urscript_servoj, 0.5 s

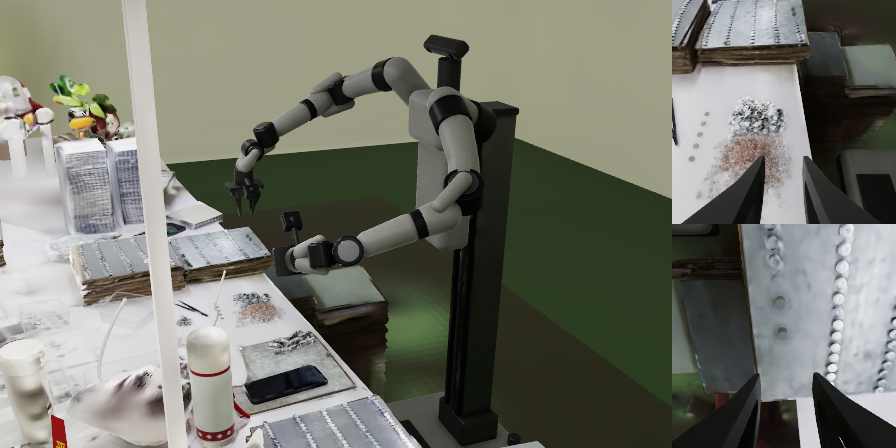R joints -47 63 -53 -94 -12 18 -70, 459 -339 128, 0 0 -100, 100 0 0, 31. L joints -27 52 -33 -83 33 -13 -73, 478 152 166, 0 -91 -42, -100 1 -1, 23. Camera 928 1692 845, -33 -88 -34, -94 35 0
servoj([-0.8133, 1.0990, -0.9265, -1.6447, -0.2084, 0.3092, -1.2174]) # right
rq_move(166) # right
servoj([-0.4798, 0.9101, -0.5802, -1.4497, 0.5769, -0.2253, -1.2814]) # left
rq_move(189) # left

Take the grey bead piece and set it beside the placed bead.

halt
